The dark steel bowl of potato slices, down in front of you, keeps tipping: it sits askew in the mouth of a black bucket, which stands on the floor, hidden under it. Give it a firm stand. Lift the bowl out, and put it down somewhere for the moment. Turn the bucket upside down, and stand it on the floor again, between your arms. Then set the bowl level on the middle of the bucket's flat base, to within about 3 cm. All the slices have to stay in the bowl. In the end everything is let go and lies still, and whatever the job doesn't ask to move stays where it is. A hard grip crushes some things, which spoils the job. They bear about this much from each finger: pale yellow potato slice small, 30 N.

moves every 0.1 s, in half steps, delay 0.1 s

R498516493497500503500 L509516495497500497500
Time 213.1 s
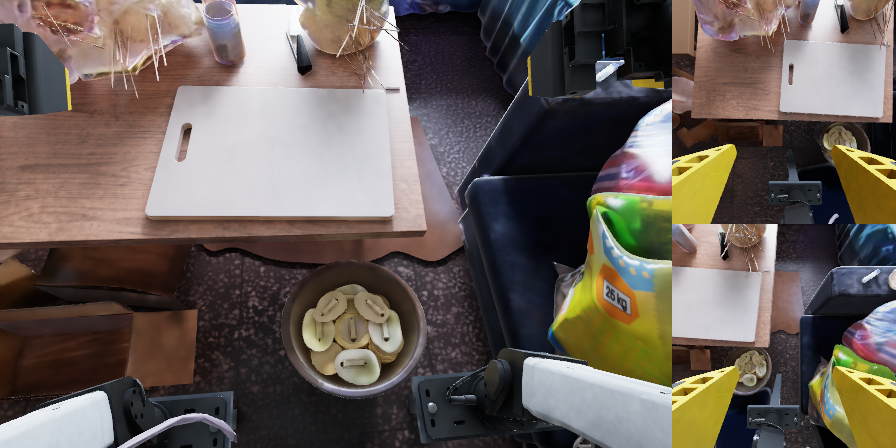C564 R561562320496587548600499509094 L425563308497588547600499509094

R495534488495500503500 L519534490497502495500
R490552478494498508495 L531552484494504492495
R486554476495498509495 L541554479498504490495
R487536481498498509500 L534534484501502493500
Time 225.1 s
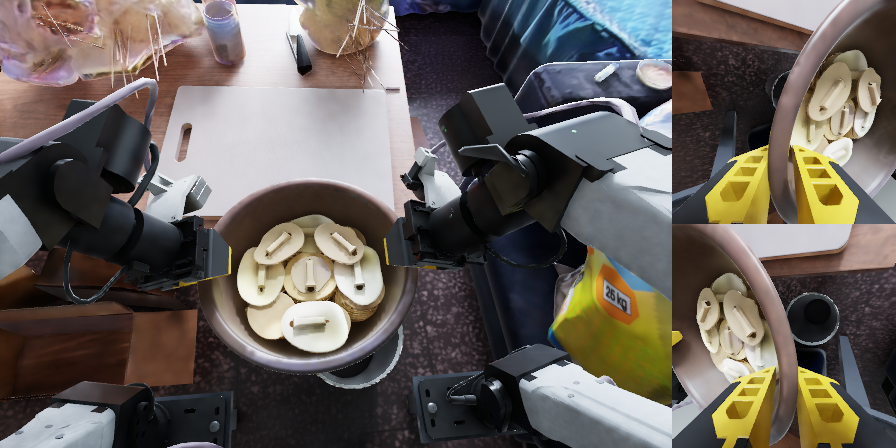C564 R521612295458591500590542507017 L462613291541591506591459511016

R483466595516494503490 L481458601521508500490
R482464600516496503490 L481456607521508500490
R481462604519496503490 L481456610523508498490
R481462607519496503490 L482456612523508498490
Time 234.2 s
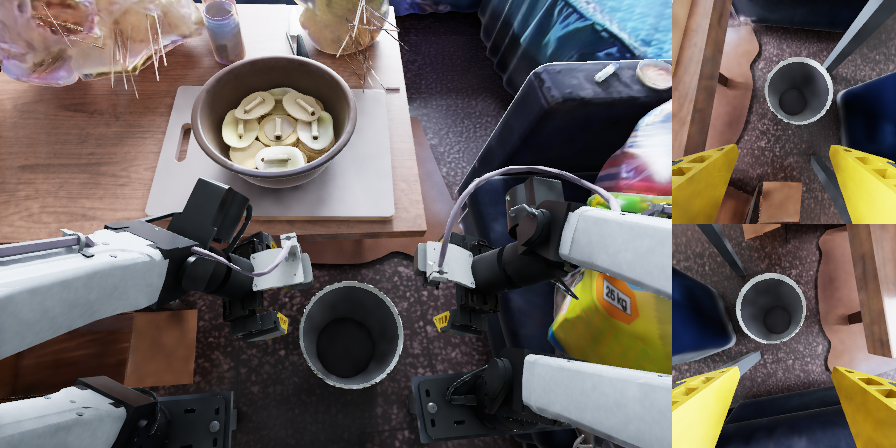C564 R544646290456590505508499600093 L481645288548587509518501402090

R490570465491494505500 L495584465492502509500
R488568464488500505500 L494584461489498509500
R490572471491502505500 L497584469492496506500
R488576464488504505500 L493588465488494508500
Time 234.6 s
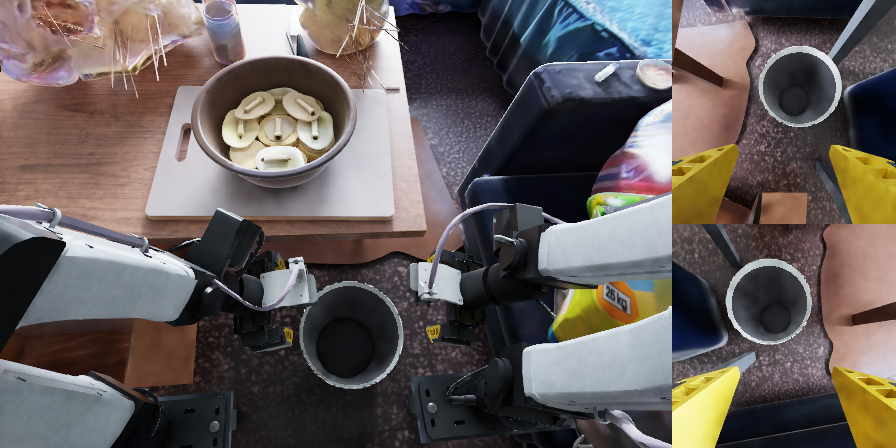C564 R543658289456590508507495600093 L482657287548587512517504402090

R488574458484506507500 L489588460485492508500
R488568461485508506500 L491580464488492508500
R487564463485508506500 L491578464488492508500
R488542464482506506500 L490556465488494508500
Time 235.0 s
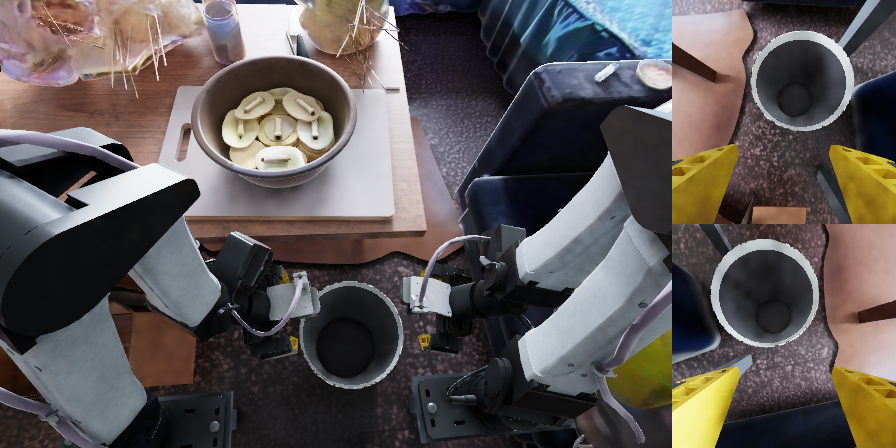C564 R543669288456590509509495599093 L483667286548587512520503402090

R488538464482504506500 L489550467488494508500
R489538475489504504500 L492544475492496506500
R489542473489504504500 L491548474492496506500
R490528471486504504500 L491536477492498506500
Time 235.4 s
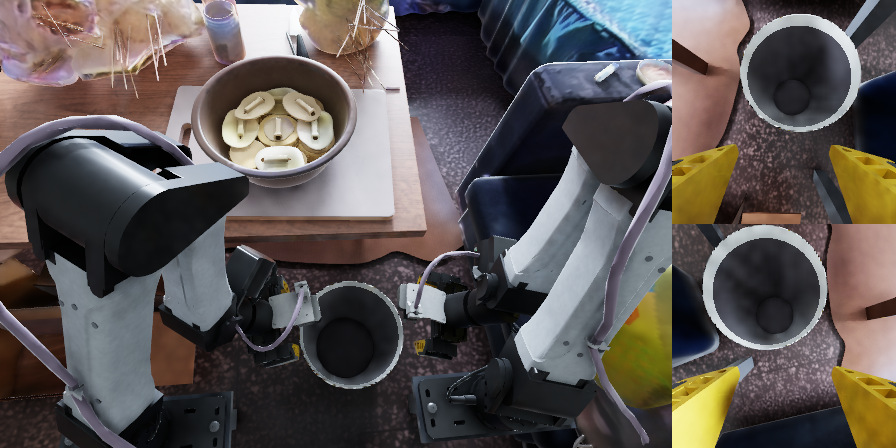C564 R543675286456590509512496599093 L482675283546588511523500403090

R491524474486504504500 L493532481495498506500
R493524481491502505500 L497530485
R492528478489502504500 L496532483496498505500
R491528479489502504500 L496532483493498505500
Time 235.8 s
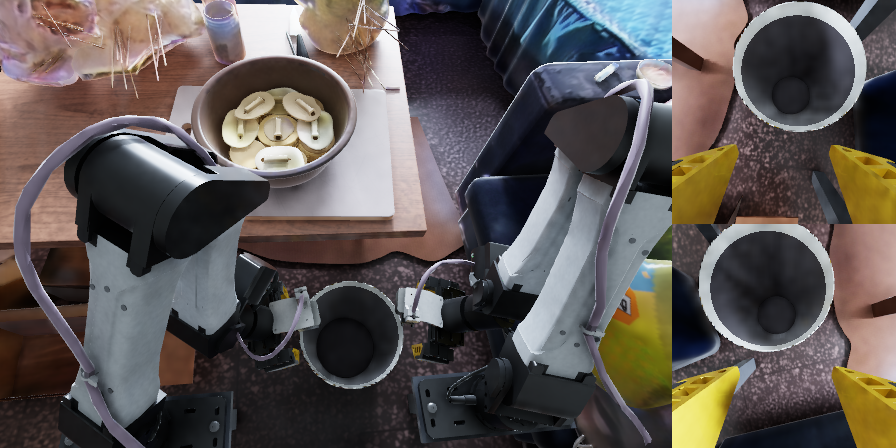C564 R542678284456590507514499599093 L482678282546588511524500403090

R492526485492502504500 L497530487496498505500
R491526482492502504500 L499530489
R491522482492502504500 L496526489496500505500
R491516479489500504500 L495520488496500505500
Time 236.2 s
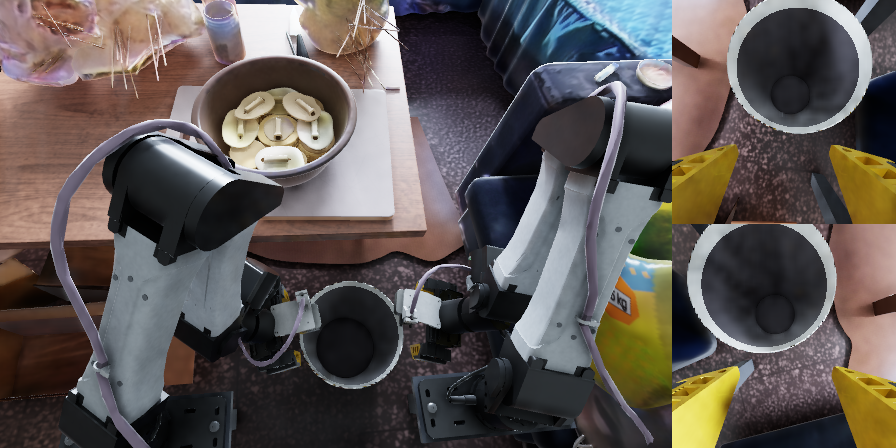C564 R543681285456590509515497599093 L482681281545588511525499403090

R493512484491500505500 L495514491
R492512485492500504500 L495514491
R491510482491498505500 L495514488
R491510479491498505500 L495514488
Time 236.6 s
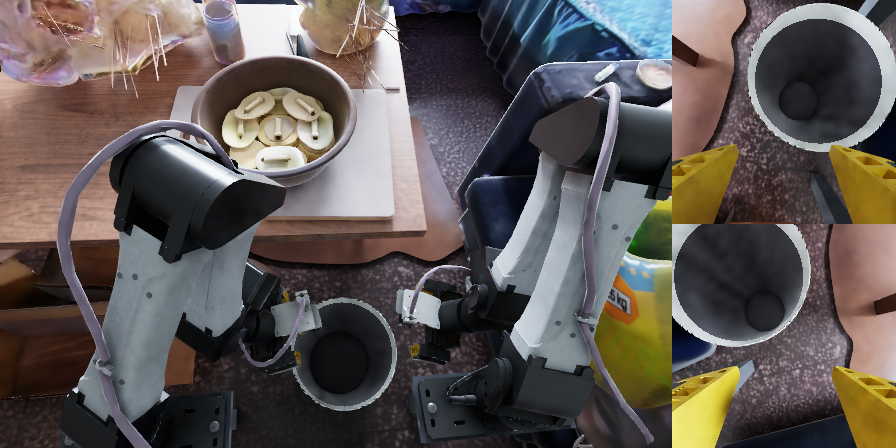C564 R543682285456590509515498599093 L482681281545588511525499403090

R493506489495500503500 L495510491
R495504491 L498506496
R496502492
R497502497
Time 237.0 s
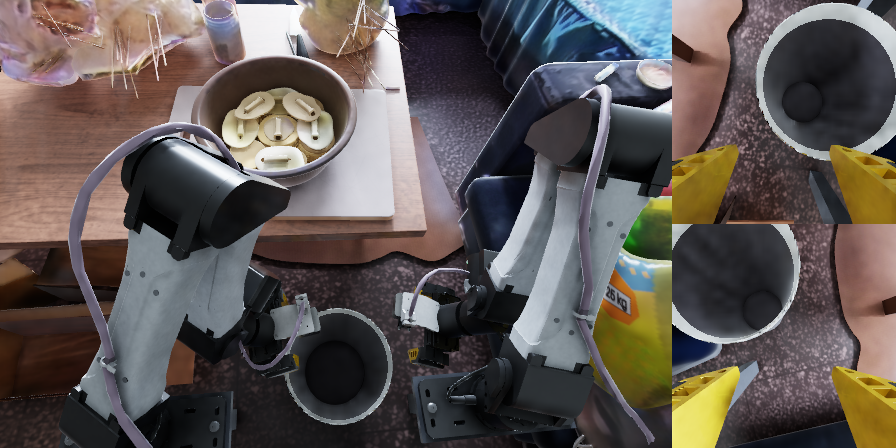C564 R542683283455589506516501599093 L482683280544589510525499403090

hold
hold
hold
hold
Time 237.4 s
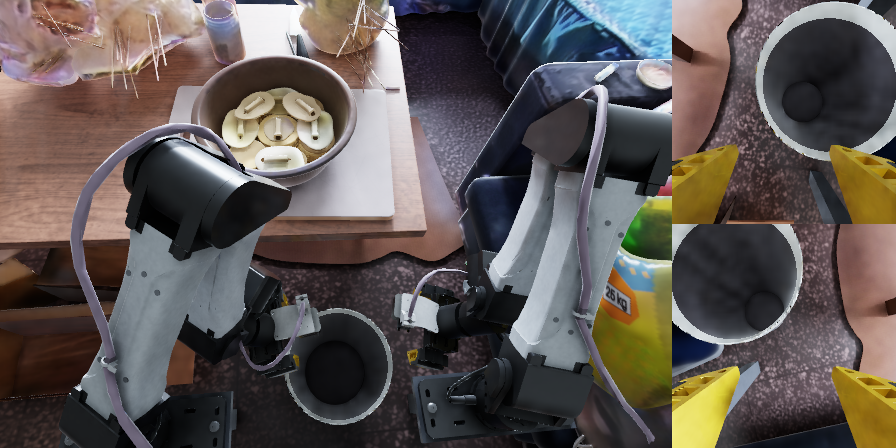C564 R541683283455589505515502599093 L482683280544589510525499403090

R497500497499494502500 L497500495498504499500
R495502491499488502500 L493500486497508497500
R490502484497482503500 L488502477497514495500
R487502478496474505500 L483502470495520493500
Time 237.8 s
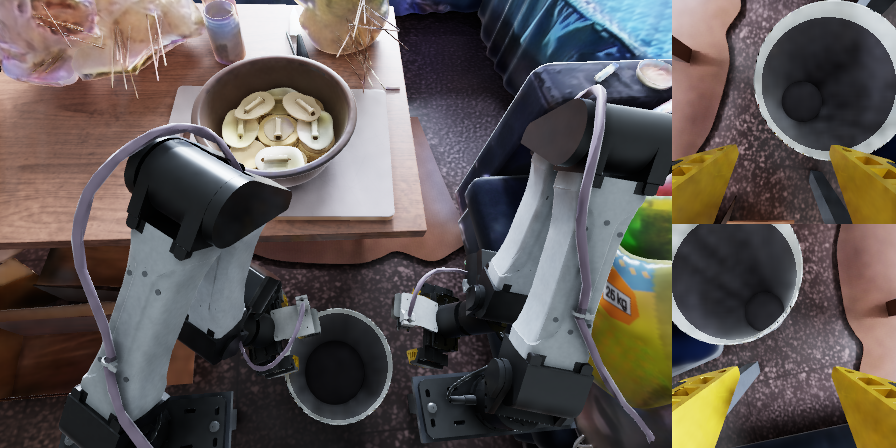C564 R541683282454589504513503599093 L481683280544589509523498403090

R483502473496470507500 L480500462495524491500
R484502476498466509500 L479498454493528489500
R482502472498464509500 L478498445491532489500
R482502475501464508500 L478498445492532488500
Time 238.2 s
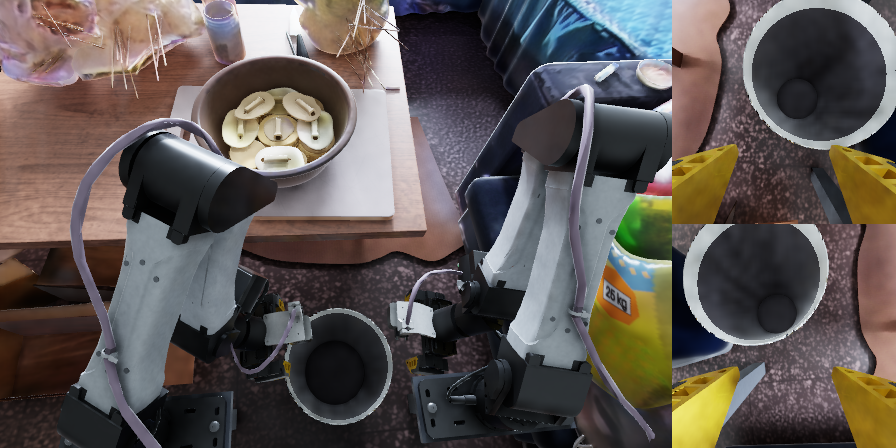C564 R539683278451587494501508600093 L478684277547588504516496401090

R484502476501468508500 L483494452495530488500
R487502478499472507500 L484494453495528488500
R492526485501480508500 L494518464496522486500
R494550492502486507500 L500542472499514486500
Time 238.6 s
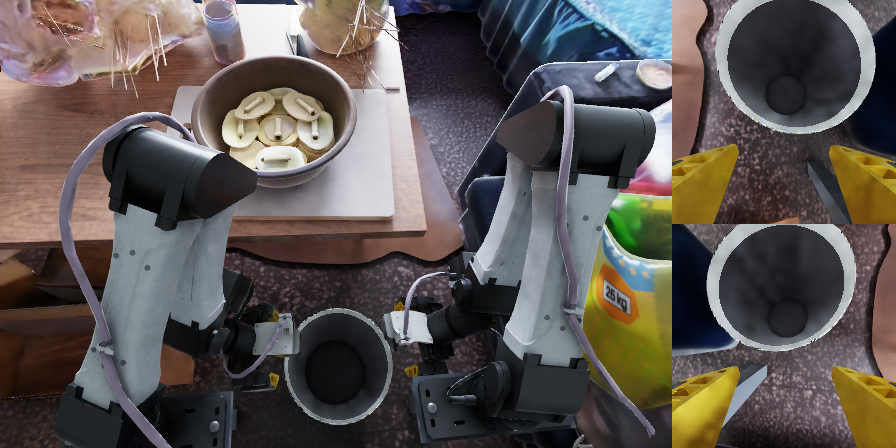C564 R536685275449585484485510598093 L475686271550586495503492400090

R492570491501492508500 L508564484499510486500
R493576496502494507500 L512570492497506487500
R494552498502496507500 L511546496499504489500
R477538494 L531532497499502492500
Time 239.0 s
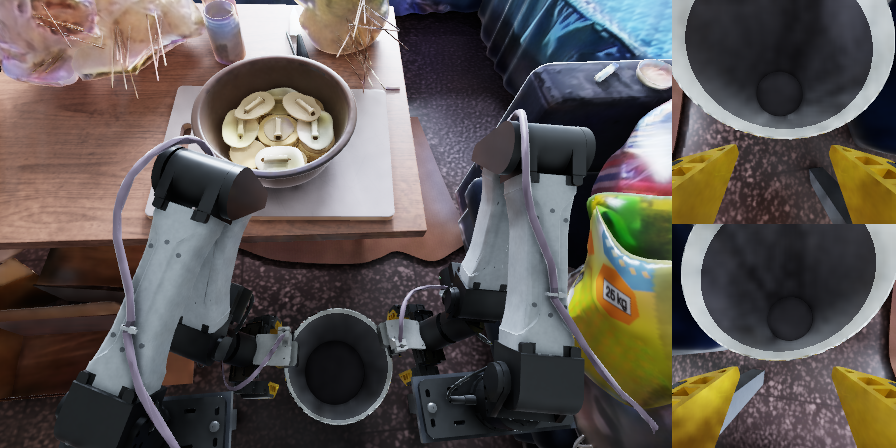C564 R535696273447583482483510598093 L475697269553585493500491400090

R457534495503496503500 L549528497501502493500
R452518489498498509500 L552516497496502489500
R460494482488506514500 L538500495490498487500
R471480494489512519500 L533484504493498481500
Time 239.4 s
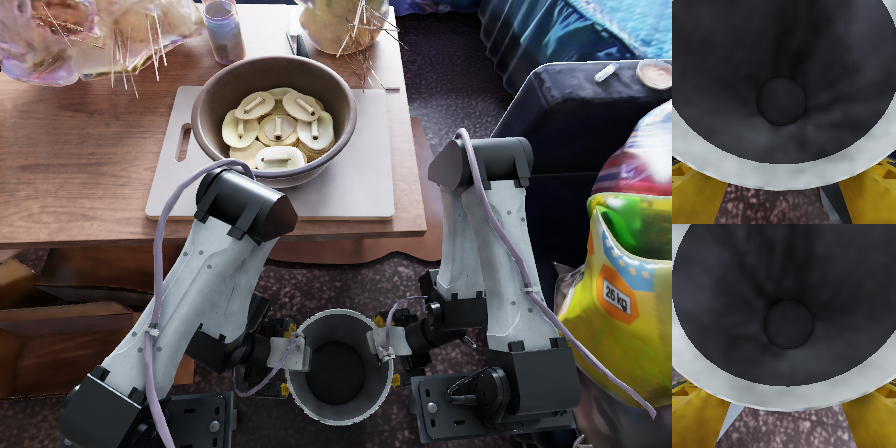C564 R529702272447583482478507597093 L481702269555583493496494400090

R467474499492510525500 L539476509495502475500
R462470499494508529500 L545472512496504471500
R456466500495508535500 L552466512497508466500
R455462510495510537500 L552462522500510463500
R455460520495510543500 L554458535501512459500
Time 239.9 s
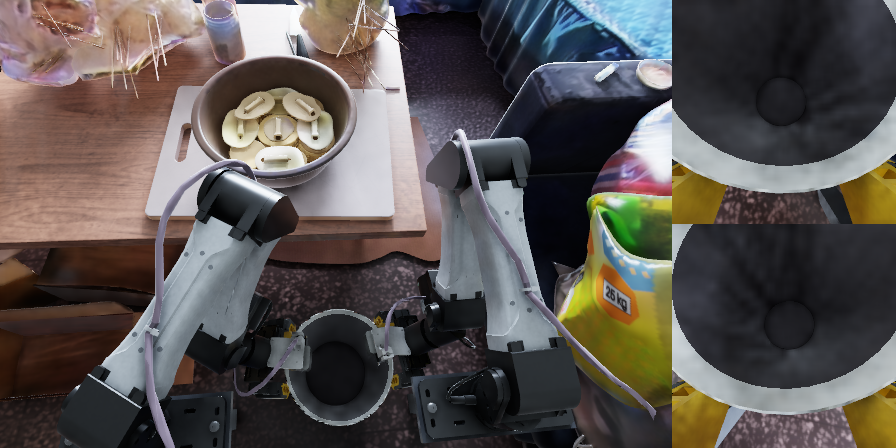C564 R529702272447583482478507597093 L481702269555583492496494400090

R455458538496514546500 L551454551502512454500
R458458556500516547500 L550450568503512453500
R459456570503518547500 L549448582507510451500
R462456583507516545500 L552444593513510451500
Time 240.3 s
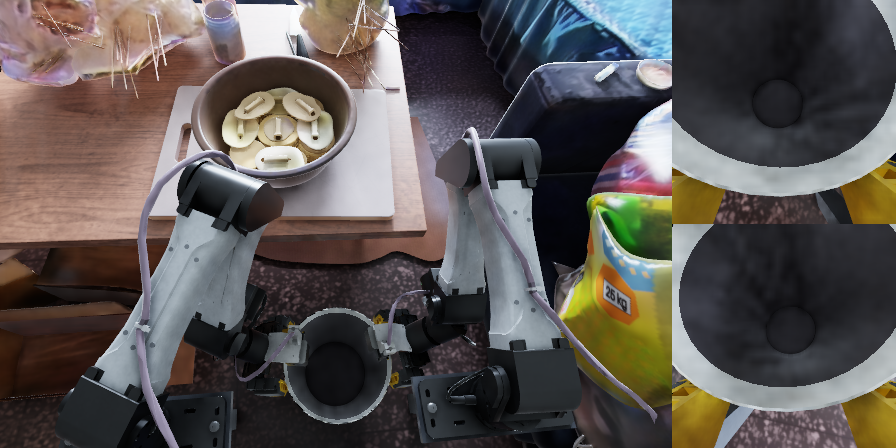C564 R528702274440577479481512597093 L481702271560579485494486401090

R462456589509516542500 L553444599516510453500
R463456584509514539500 L551440598514510455500
R463454579506514536500 L551440592512510455500
R464454577506514536500 L551438589510508454500
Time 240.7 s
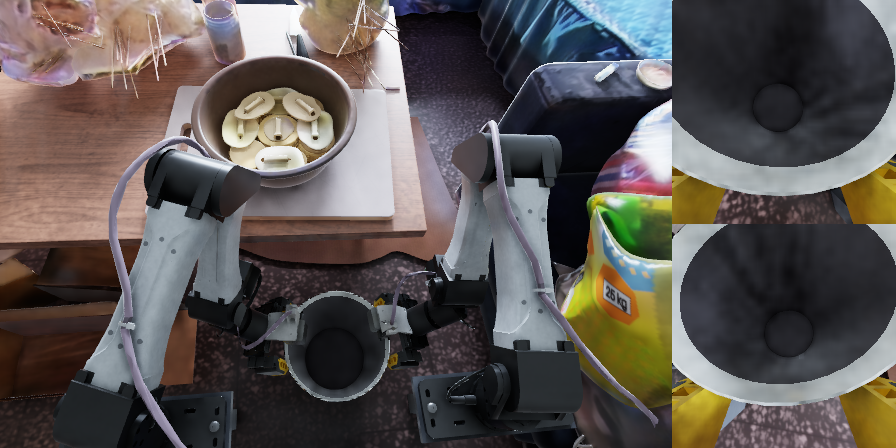C564 R528702283436575482484509598093 L481703281563577485492487401090

R474462553504512529500 L541448563510504464500
R482472531503512521500 L530456538510502472500
R490478512501508514500 L521466515505500481500
R499486502499508507500 L510476506503500487500
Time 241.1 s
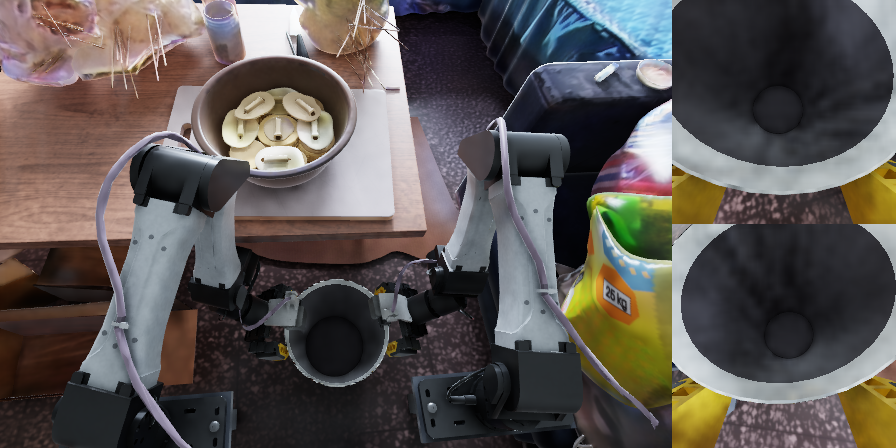C564 R529702288435574484485508599093 L481703286564576487491490401090

R517492498500506503500 L490482502502498491500
R535500495498504499500 L472490500501498496500
R535500490503510497500 L471490488504488498500
R527502489512512495500 L480490478508480499500
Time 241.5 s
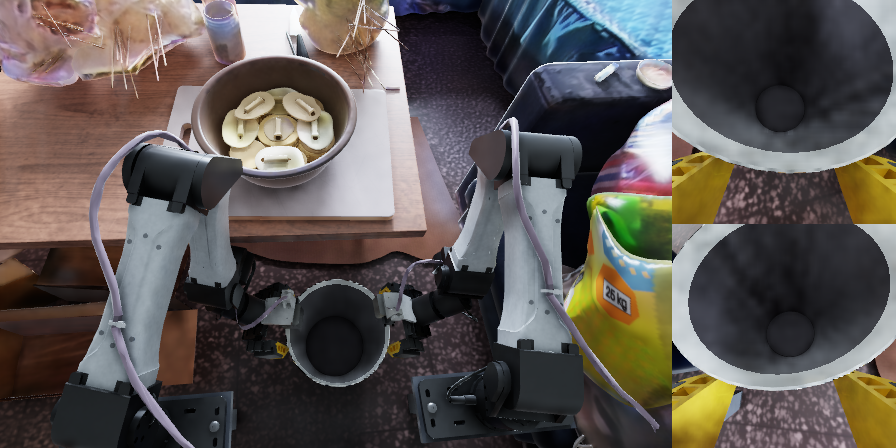C564 R532702288433573487491509599093 L478702288565575491494493400090

R517500473509516492500 L488492458504474501500
R514498455501520493500 L486498439492468504500
R513486453495522491500 L484488437485464508500
R512476461495526488500 L487476444484464513500
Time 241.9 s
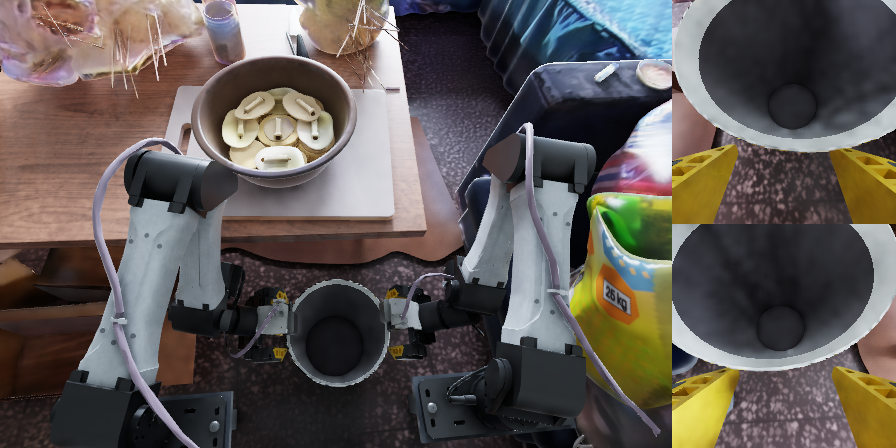C564 R534701286435576501500499600093 L477701285565576509507505400090

R509452471491522482500 L491454458482470519500
R506436477488520477500 L490442468478476523500
R508430494491516474500 L492430494485480524500
R511434509495514472500 L497426519498482522500
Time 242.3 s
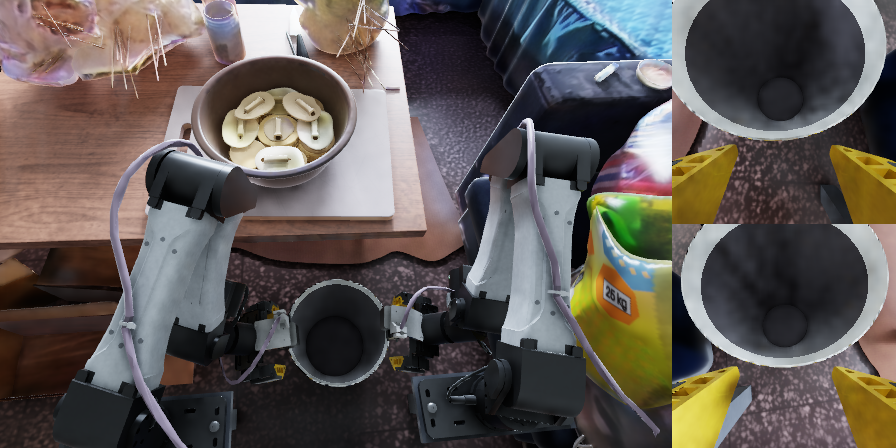C564 R533692282442581504507500600093 L476693278555583507517497402090

R513442506493516474500 L494432513498484522500
R513444503493516474500 L490438502495486522500
R513466500494514479500 L492458504498488514500
R513484500496512486500 L495476509505490507500
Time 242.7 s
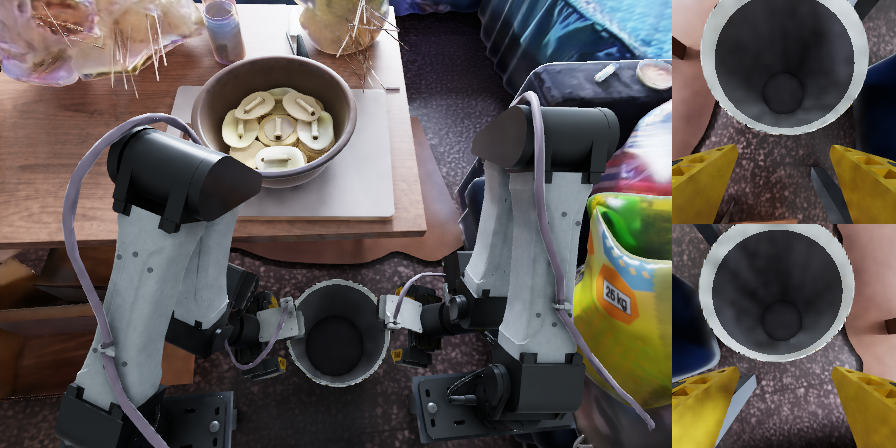C564 R533683283451587505511500599093 L476683280546588509522498403090

R514498496496508489500 L493492499502494504500
R511496496498504493500 L494492495
R508496496499502494500 L495492496
R508494496 L497492495
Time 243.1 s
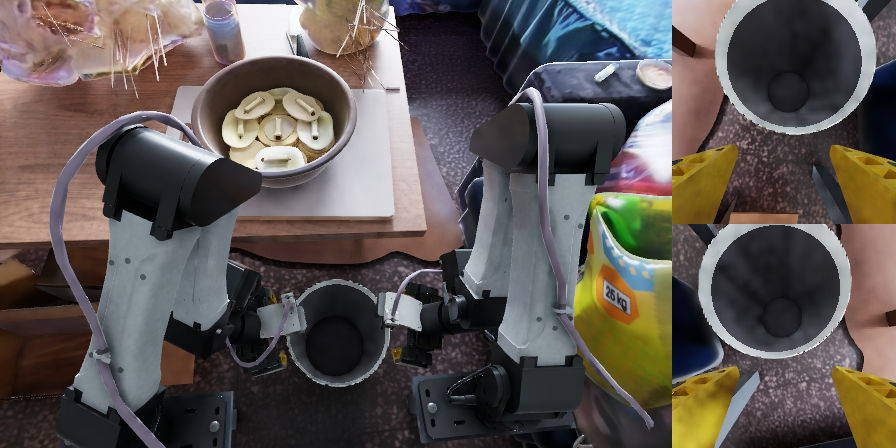C564 R534683283453588505514502599093 L476683281544589510525499403090

R507496498 L498492499
R504498501 L500494500
L500496503
hold
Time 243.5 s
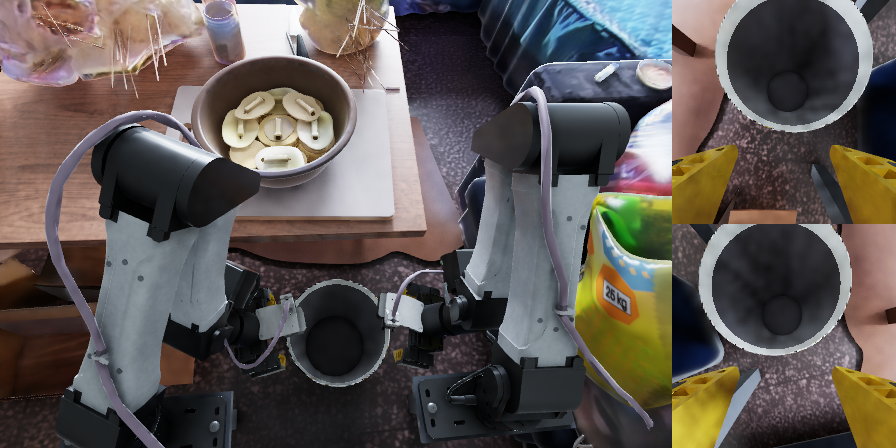C564 R535682283455589505515501599093 L475682280544589511525499403090

hold
hold
hold
R498522499 L500522497
R497544497500500503500 L500544497500500497500
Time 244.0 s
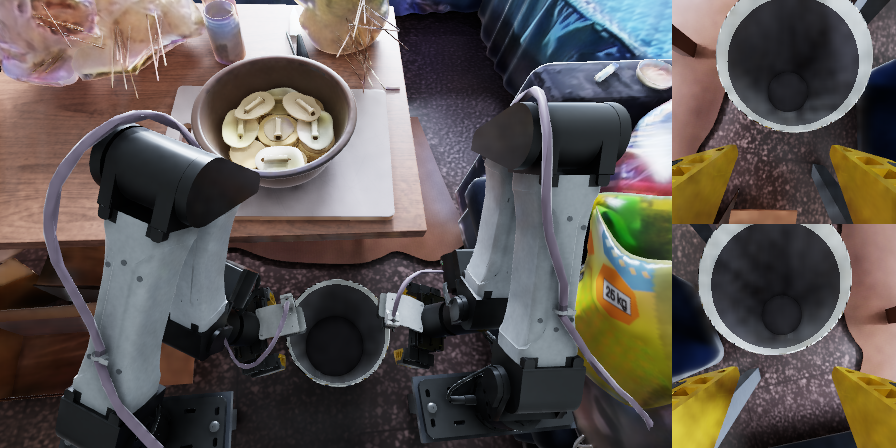C564 R535682283455589506515500599093 L476682281544589512525500403090

R495566493498500506500 L499568494497500495500
R492574494497500510500 L501580490495500493500
R486574498502500517500 L509578495500500484500
R483572502504500524500 L515576494501502480500
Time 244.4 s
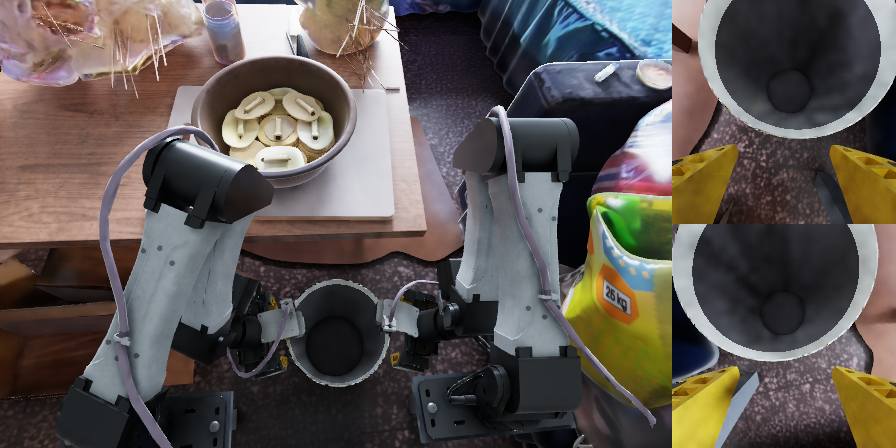C564 R535694283453588506516502599093 L476693281547587514526501403090

R470572498504498527500 L525578492499502476500
R459572502507496529500 L536578494501504474500
R449550499505494528500 L545556496499506476500
R447526492500494528500 L548532493495506478500
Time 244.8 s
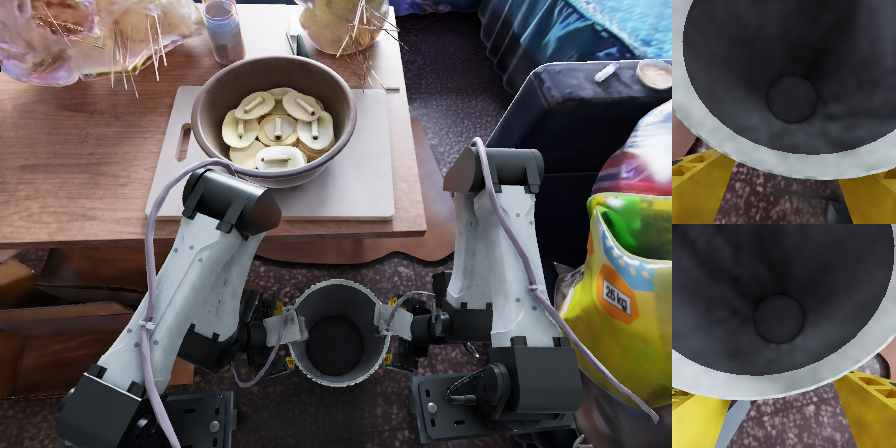C564 R531706283445583509515500599093 L479705282555582515525501403090

R446498489496494530500 L551504498496510476500
R448482490496496536500 L554490504497512472500
R445470491497496541500 L557478506500514469500
R439462488494494547500 L566470508500516463500
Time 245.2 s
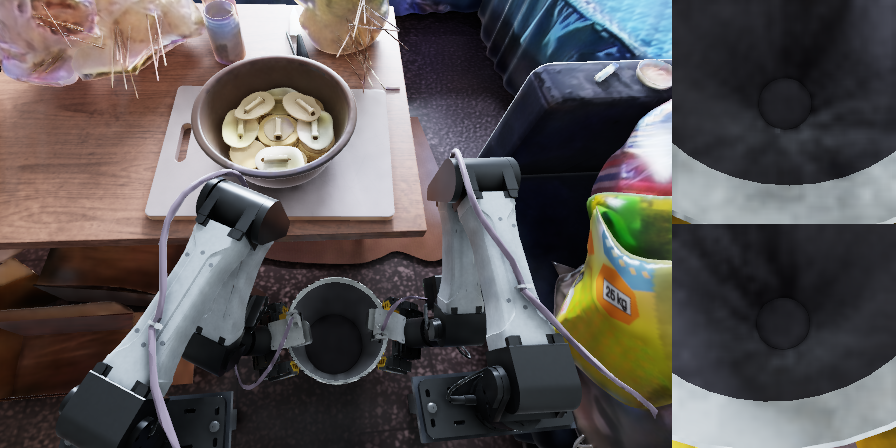C564 R529707283443582508513500599093 L481706280558581513523499403090

R435452485495492550500 L570460509501518462500
R430442483494492555500 L576450509502520457500
R430432483494492555500 L577440507500522456500
R428422484494490557500 L577430507500524453500
R426400485491492563500 L576408506498524446500
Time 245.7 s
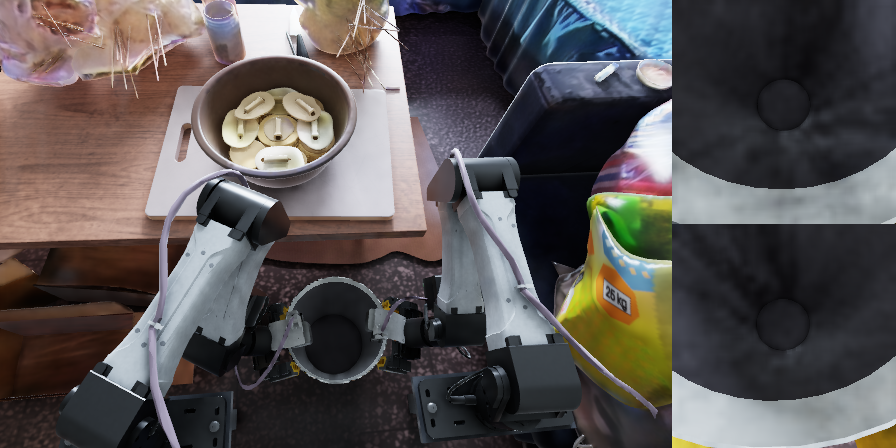C564 R529706282443582507512501599093 L482705280558581511522497403090

R425384490489492569500 L573392506498526441500
R424372497484496578500 L563378503491522430500
R428370508483500582500 L552372497486522423500
R433376512483504585500 L544376498486518418500
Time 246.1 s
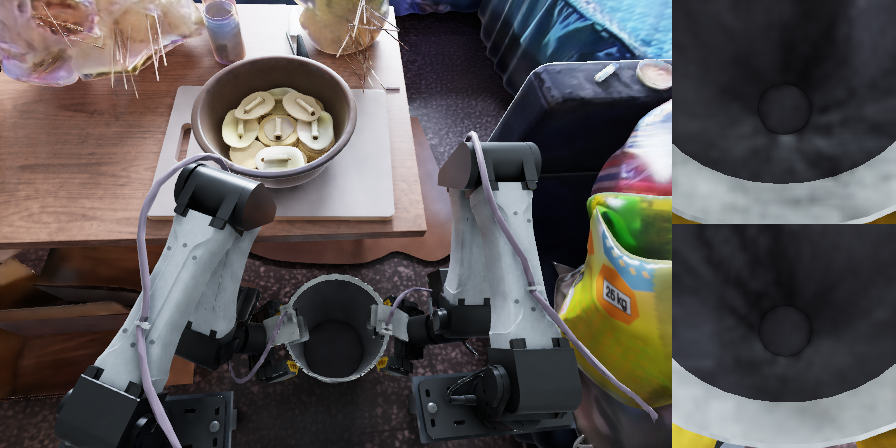C564 R526696281434575498513514598093 L481696279566575506525486404091

R437384516485508584500 L538378498489514413500
R442396519485512581500 L531384503492506413500
R446404520484516578500 L526388509495500412500
R451412519482520574500 L523394514495496415500
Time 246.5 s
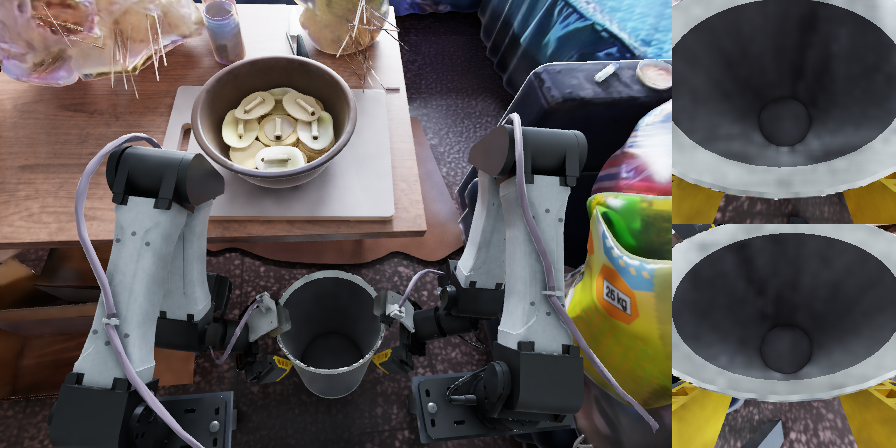C564 R523688280420560491514532594094 L479689277579561502527468409091

R457418517481524570500 L518400515496492418500
R462424515477526564500 L514404517496486424500
R465432510474526559500 L512408520498480428500
R469442506469526552500 L510416519496476434500
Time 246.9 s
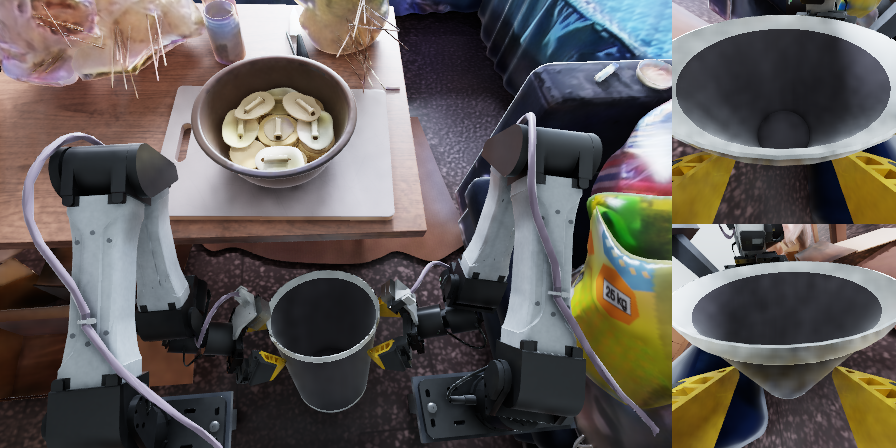C564 R520680280409540490514551585094 L476683276590544503528447420091

R473448501467528546500 L509424518492474438500
R477452499465526539500 L508430515485474443500
R480456493459524533500 L508436512481472448500
R483458496453522528500 L508440515477472452500
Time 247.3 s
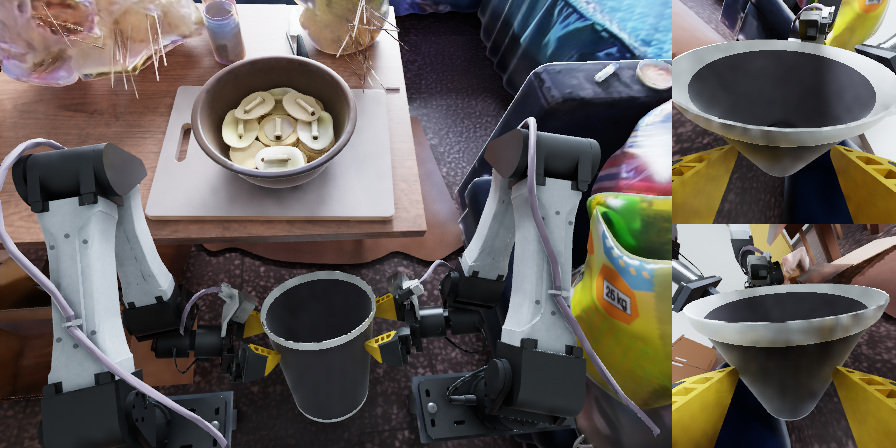C564 R518674281403524496513567573094 L475676276596528508527429435091

R484458494447522526500 L510442516471474457500
R485456493441520524500 L511442515467474462500
R485452490438518521500 L511442512463474464500
R483450489436516520500 L511438509454476464500
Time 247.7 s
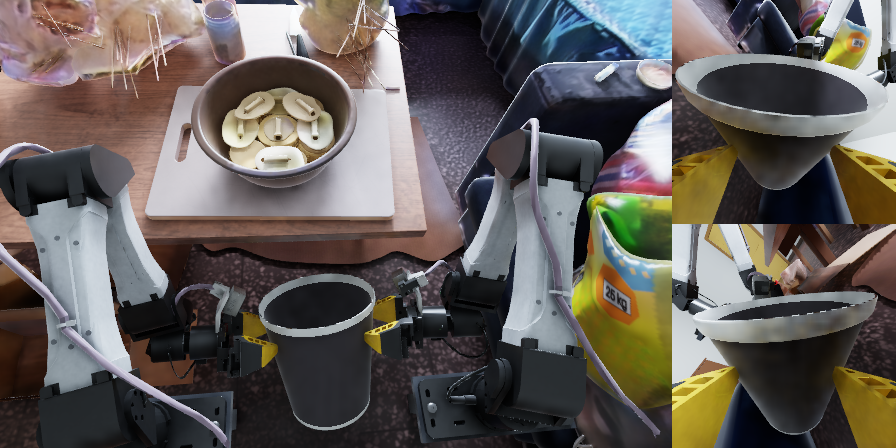C564 R518670283401517500515582555094 L475672277597521513524416451091

R483450486435516519500 L509436508449476465500
R483450483432514519500 L511438509447476466500
R481450482428514521500 L510440506444476467500
R480448483427514522500 L512442505440476466500
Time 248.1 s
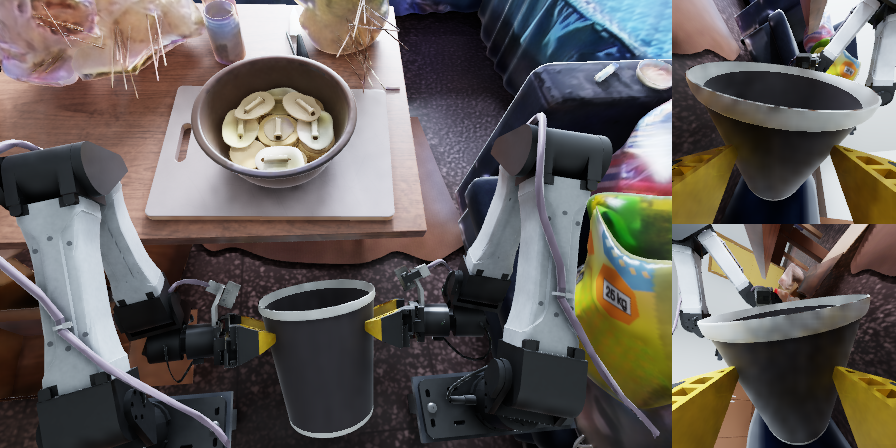C564 R518667283401516503516593533094 L474668278597518516521406473091

R480446483424514522500 L513442503437478466500
R479446485424514522500 L516444500436480465500
R479446482424516525500 L517448496433480465500
R477456481423514524500 L521456491430482465500
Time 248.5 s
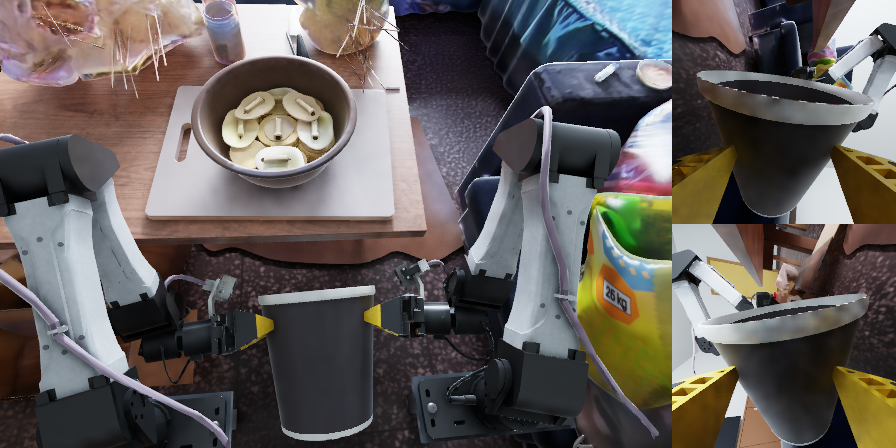C564 R517665284402517504518598509094 L474665281596518520519402495091

R478462479418514523500 L523460485424484463500
R478470479414514522500 L525470482417488462500
R478476476412512521500 L528476476413490461500
R479490482411512519500 L529488475411492462500
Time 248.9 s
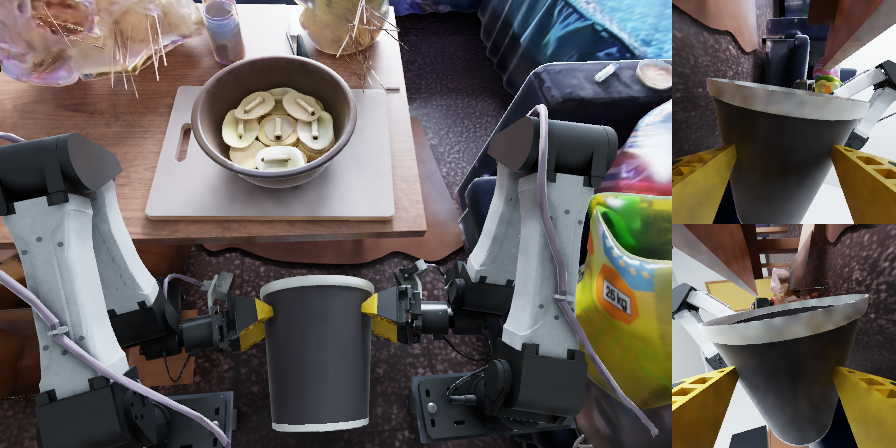C564 R516666285402521506520597484094 L473667284594523524519403518091

R479502485409510518500 L531496469409492463500
R477510481408510517500 L533504467407492464500
R476514482412510515500 L533506467410492464500
R474516484416510513500 L535506467415494465500
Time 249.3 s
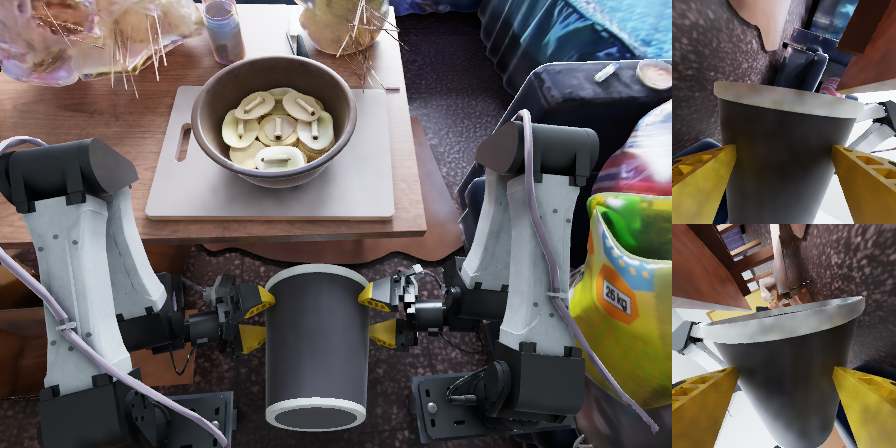C564 R516672287405529506523585452094 L472674286591532525517414549091

R473516483419508513500 L538506470417494465500
R471516481424510512500 L539508472422492469500
R470516477429510511500 L542510472427492472500
R465522473430510506500 L543516471428492477500
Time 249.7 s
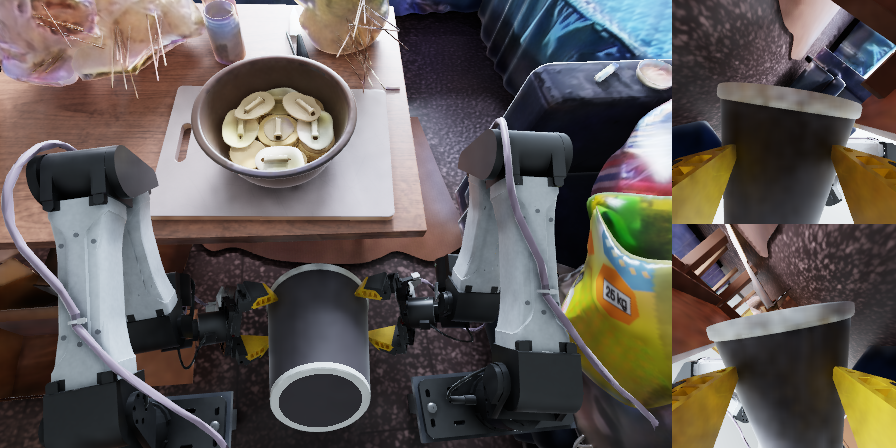C564 R516682290410543506526565428094 L473683287587544522514435574091

R462524471431508505500 L546520473430492478500
R456526471435508503500 L546526479435492485500
R452524470439508504500 L549530481439494488500
R445526469442506504500 L553534484444494492500
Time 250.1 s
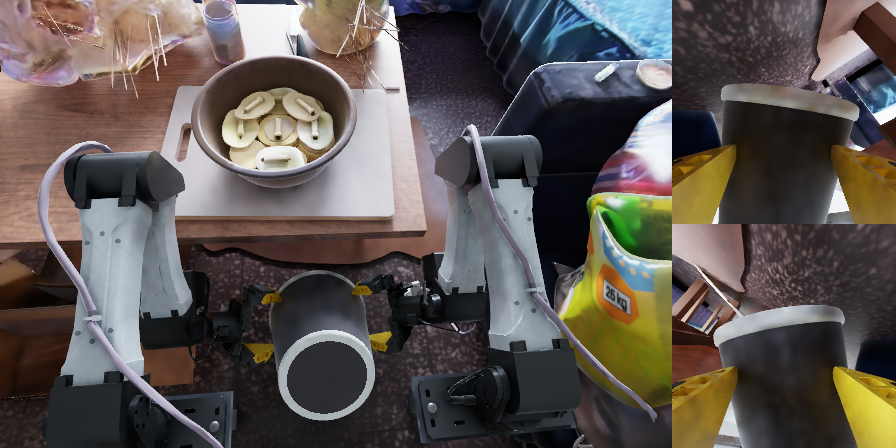C564 R517694292422562504529541413094 L473693287578560516513460591091

R439528473445506503500 L557538488447496495500
R432528472451504503500 L563538487453496497500
R425526474456504502500 L570536488459498499500
R416522469462500505500 L575536485466500497500
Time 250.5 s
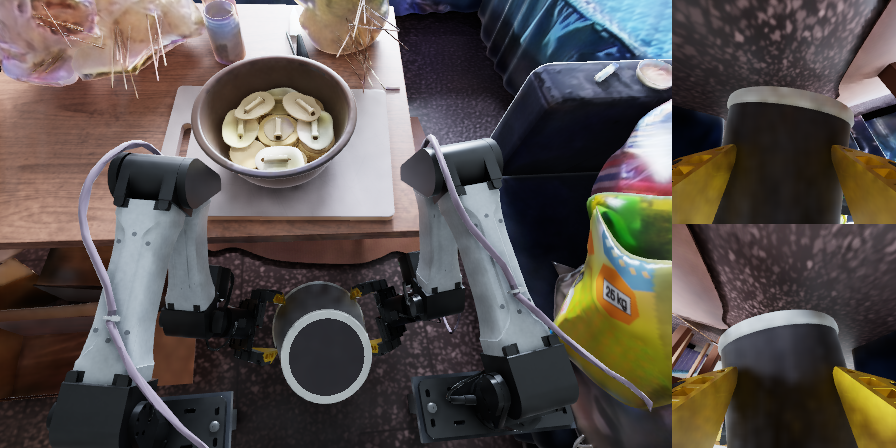C564 R517706290441581496529517406094 L473705285562579505513483598092

R408522473471498507500 L583534488473502495500
R408520483482498516500 L582530496482502490500
R408520491488498521500 L583528504490502484500
R418514499492498525500 L573522509494500479500
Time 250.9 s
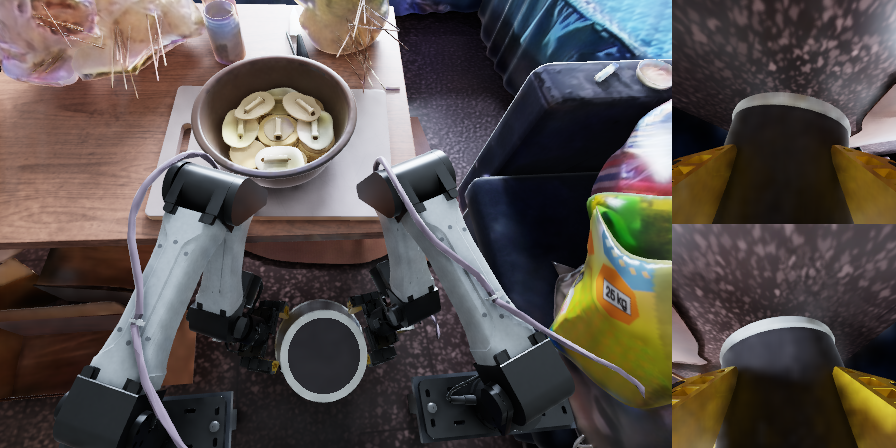C564 R518716285461591490530503405094 L473715281543590497515496599092

R422510506495498527500 L564516514497498479500
R434504507495500527500 L554510514497498479500
R445504506496500523500 L545508512498496480500
R459502505496502520500 L532506509497496485500
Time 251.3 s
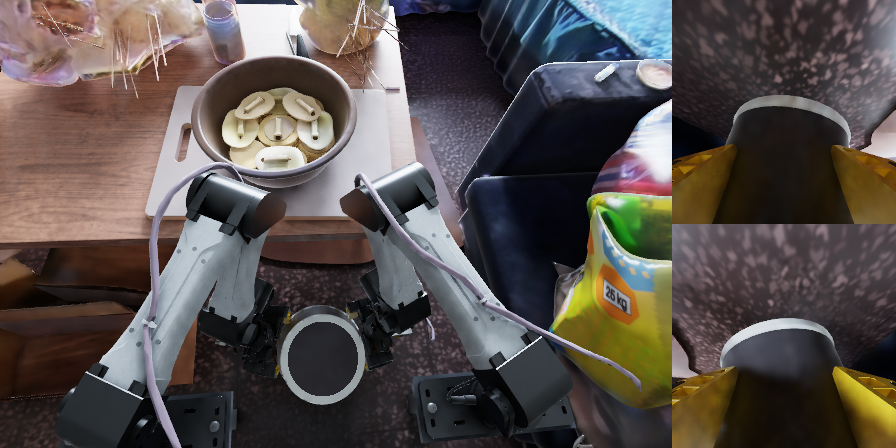C564 R518719284466593491530502405094 L473719280537593497515497599092

R471504504497504516500 L523506504496494486500
R475504502496504515500 L520506504497494487500
R483504502498504512500 L513506500495494491500
R489504501498504509500 L508506499496494492500
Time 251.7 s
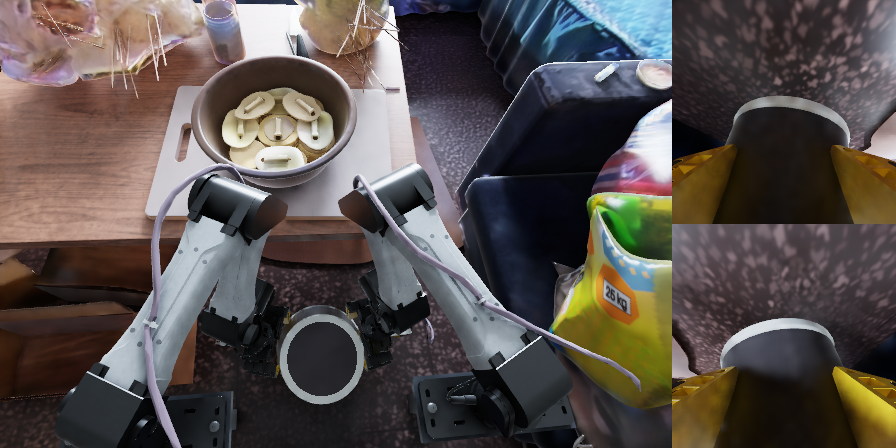C564 R517720284466593491530502405094 L473720280536593498514497599091

R494506501498504506500 L506508499497494495500
R497508500499504504500 L501508496497494497500
R504508501500504500500 L494510495497494500500
R513510500 L488510493497496503500
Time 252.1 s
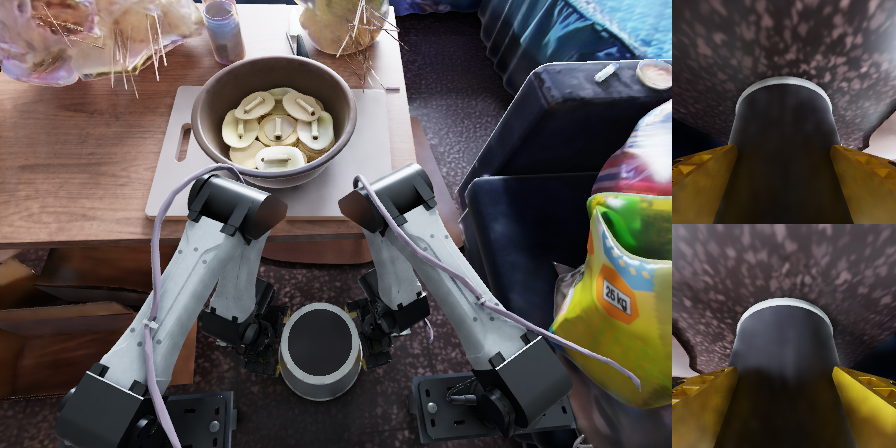C564 R517720284464593491529502404094 L473720281537593498513498599091

R513510500501504496500 L486510491
R513510497 L486510491
R511510496 L488510490
R509510495 L491510489
